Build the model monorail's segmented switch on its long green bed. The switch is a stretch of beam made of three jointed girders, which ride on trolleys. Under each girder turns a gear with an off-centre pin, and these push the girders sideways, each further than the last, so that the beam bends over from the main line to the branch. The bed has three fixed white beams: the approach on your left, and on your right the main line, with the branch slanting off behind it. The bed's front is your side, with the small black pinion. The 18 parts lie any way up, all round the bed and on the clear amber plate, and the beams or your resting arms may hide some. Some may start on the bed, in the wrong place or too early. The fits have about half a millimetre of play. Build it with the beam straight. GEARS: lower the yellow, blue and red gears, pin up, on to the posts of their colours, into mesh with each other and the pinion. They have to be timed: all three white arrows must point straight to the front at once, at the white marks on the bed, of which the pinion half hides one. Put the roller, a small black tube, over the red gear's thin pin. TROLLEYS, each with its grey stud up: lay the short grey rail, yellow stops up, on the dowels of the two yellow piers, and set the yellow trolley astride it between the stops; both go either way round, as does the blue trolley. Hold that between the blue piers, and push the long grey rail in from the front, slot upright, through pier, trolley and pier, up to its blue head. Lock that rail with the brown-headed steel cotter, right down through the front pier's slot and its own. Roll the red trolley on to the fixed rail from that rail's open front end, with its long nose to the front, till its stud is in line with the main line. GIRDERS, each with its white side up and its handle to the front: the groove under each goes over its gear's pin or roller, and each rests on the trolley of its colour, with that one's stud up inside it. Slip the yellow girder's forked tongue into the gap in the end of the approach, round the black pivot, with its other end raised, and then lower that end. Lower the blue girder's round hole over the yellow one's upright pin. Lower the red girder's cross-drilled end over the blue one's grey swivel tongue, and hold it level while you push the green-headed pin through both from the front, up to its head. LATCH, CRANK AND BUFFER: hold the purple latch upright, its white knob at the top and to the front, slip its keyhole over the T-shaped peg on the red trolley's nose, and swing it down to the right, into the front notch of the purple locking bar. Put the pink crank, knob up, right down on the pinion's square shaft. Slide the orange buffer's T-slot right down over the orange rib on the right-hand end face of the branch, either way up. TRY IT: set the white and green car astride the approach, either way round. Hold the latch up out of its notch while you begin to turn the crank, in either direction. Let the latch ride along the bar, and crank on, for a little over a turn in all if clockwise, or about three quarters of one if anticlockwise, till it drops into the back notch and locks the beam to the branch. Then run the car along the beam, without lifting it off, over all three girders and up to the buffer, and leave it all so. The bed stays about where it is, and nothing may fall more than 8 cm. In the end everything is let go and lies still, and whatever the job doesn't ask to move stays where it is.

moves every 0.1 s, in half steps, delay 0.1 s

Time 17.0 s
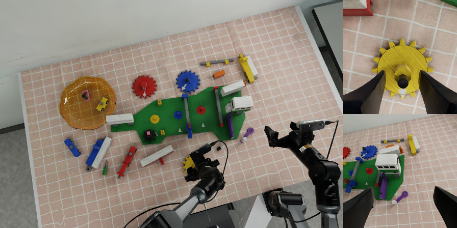C575 R590732301480569569598513515090 L525786271486597522589502546050

L494518507
L493512504
L493510504
L493508504
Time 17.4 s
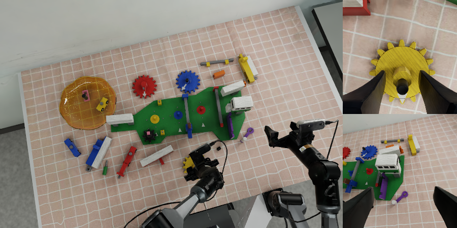C575 R590732301480569569598513515090 L525788272486596522589502546050

L493506502
L493506502
L493506502
L495504503501498498460
L498502501501498498460
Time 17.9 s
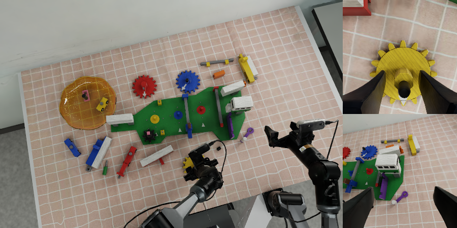C575 R590732301480569569598513515090 L524789272486597522588502547043

L499500502500500500465
L500500500500500500477
L500500500500500500477
L500500500500500500477
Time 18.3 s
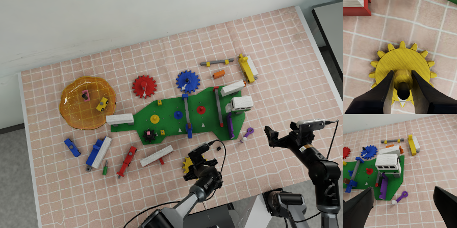C575 R590732301480569569598513515090 L524789272487597522588501547024

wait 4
L500474500
L500450500
L506420524504504493490
L512396549509506488490
L505388580512510485490
L496388600514512485490
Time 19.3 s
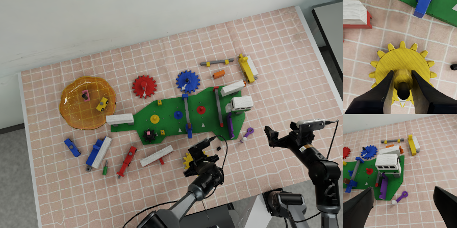C575 R590732301480569569598513515090 L525779277490596525589497545024

L474402613513516489490
L457416619510520492490
L435444617506524500490
L422468613503526505490
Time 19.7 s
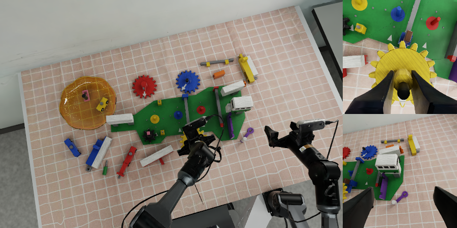C575 R590732301480569569598513515090 L518763300498594533592489537024

L408492602500526508490
L400504593497526510490
L397516576493526511490
L398524564491524510490
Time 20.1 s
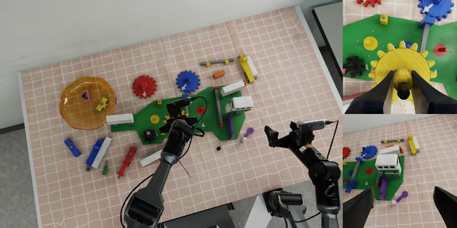C575 R590732301480569569598513515090 L502764315497595532596494526024

L407528545492522508490
L418528534492520506490
L437528520493516502490
L451528512494514500490
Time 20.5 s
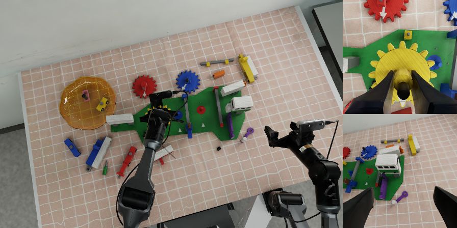C575 R590732301480569569598513515090 L484771322495596526599501516024

L477528508498510499490
L496530507501508498490
L507520506
L511506505
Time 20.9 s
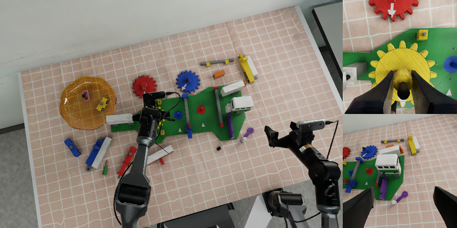C575 R590732301480569569598513515090 L478778322495597523599503512024

L511496505
L511492505
L511492505
L511490505
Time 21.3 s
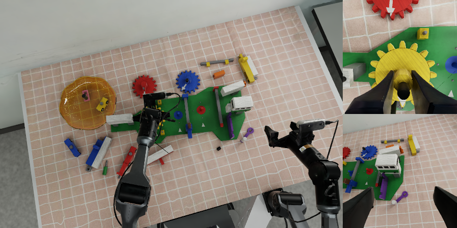C575 R590732301480569569598513515090 L478778322495597523599502511024

L509490505
L505492503
L505492505
L503492503
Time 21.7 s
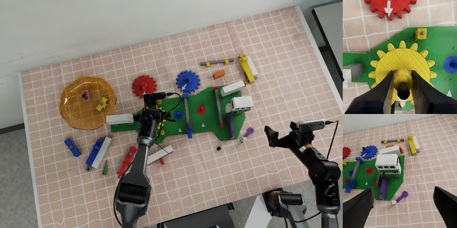C575 R590732301480569569598513515090 L479778322496597523599501511024

L503492503
L503494503
L501494502
L502496501
L502496501
hold
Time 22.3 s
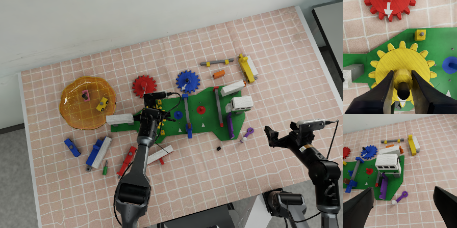C575 R590732301480569569598513515090 L479777323496597524599501511024

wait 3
L504500501502502501490
L510500501502506501490
L508502500
L504504499
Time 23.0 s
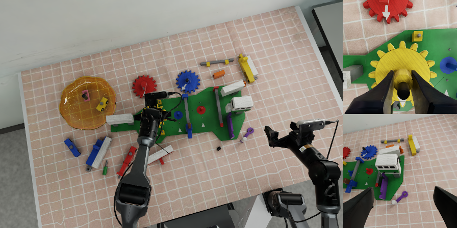C575 R590732301480569569598513515090 L480777323497597526600501509024

L501508498
L499510498
L499508498
L499510498
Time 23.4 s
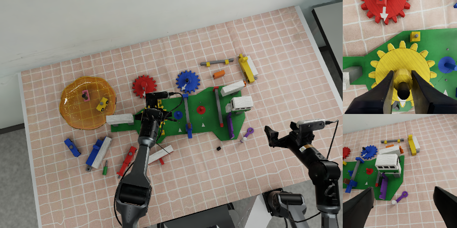C575 R590732301480569569598513515090 L480777324497597526600501508024

L499510496
L499510496
L499508496
L499506498
L499504498
